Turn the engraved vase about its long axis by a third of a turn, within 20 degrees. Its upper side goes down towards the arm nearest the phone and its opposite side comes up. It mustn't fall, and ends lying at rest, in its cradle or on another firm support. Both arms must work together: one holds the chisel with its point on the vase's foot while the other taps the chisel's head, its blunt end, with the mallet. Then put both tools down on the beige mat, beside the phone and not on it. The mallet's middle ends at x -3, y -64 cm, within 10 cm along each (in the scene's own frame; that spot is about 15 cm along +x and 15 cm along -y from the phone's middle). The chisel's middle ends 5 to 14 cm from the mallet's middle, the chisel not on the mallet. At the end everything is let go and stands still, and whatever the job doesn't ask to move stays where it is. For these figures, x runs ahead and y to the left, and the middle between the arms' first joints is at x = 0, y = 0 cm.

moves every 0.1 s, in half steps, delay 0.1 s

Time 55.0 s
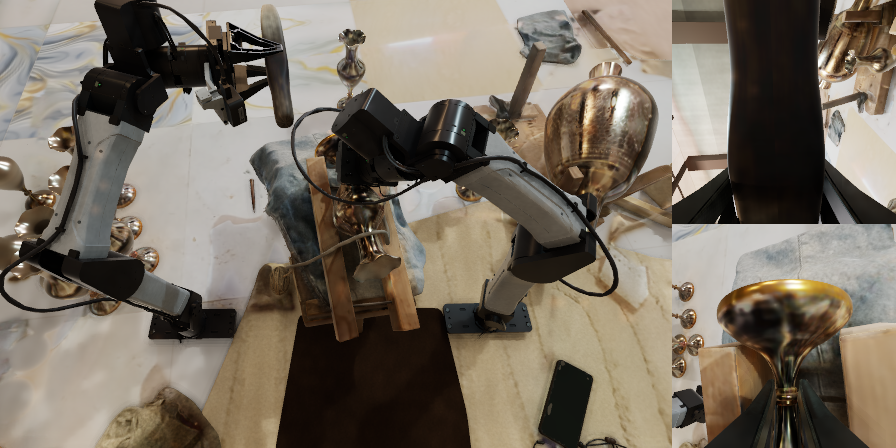C562 R502625345453574548588541524015 L476591368598512516489599494043

R507432515529502528490
R507428515529504531490
R509428515525504536490
R509430515522502541490
R509430515517502548490
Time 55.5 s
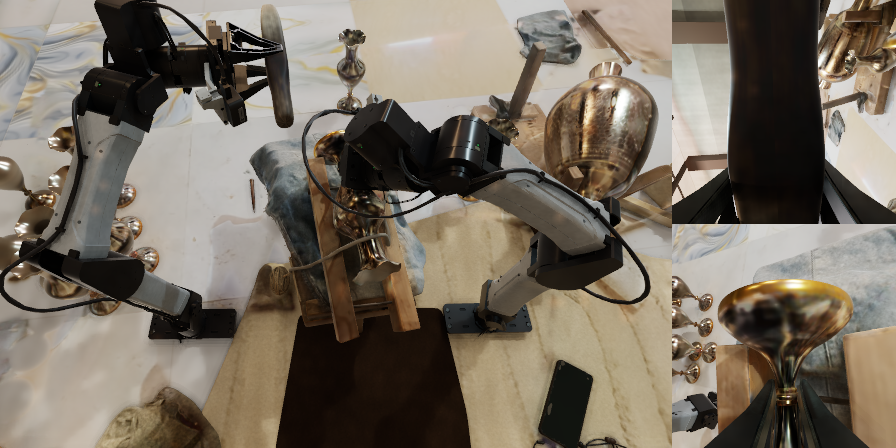C562 R502623344445564553583548528015 L476591368598512516489599494043

R509432515511502550490
R508436517507500552490
R507438515505500552490
R508438514503500553490
R508440514503500553490
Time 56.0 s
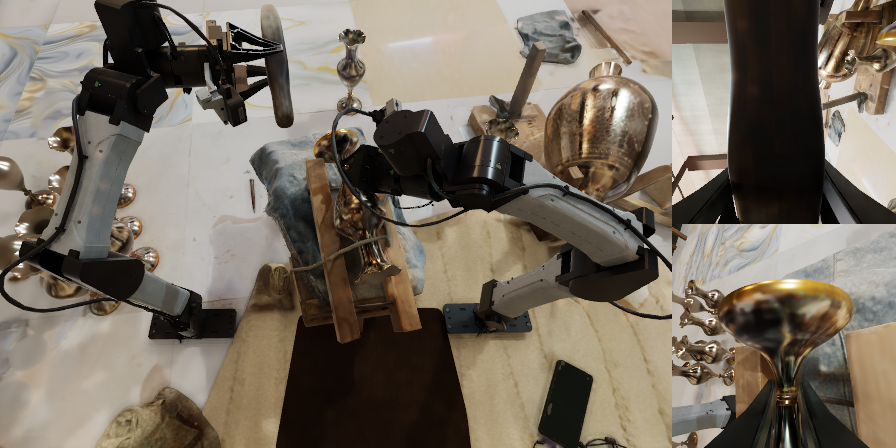C562 R503622343432552551571565529015 L476591368598512516489599494043

R510440513501500554490
R510440513501500554490
R510442513503500553490
R510442513502500552490
R511444514503502550490
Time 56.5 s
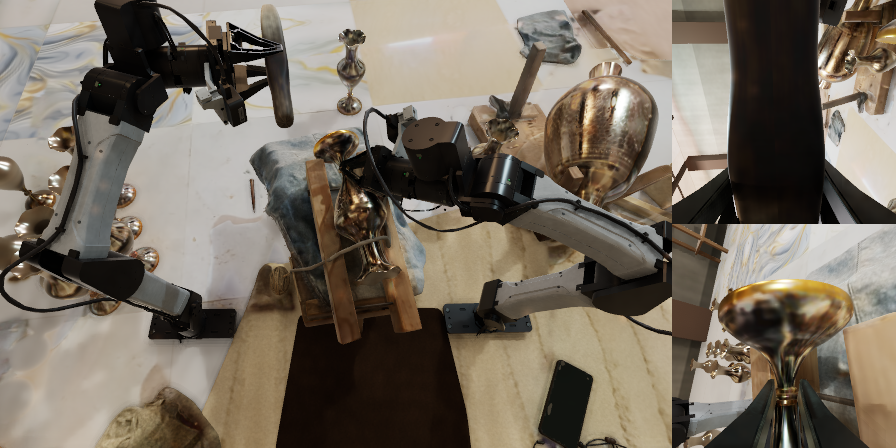C562 R504622343420537547552581526015 L476591368598512516489599494043

R511446514504502548490
R514446515506504541490
R514446515507504535490
R513446517508504527490
R513446517509506521490
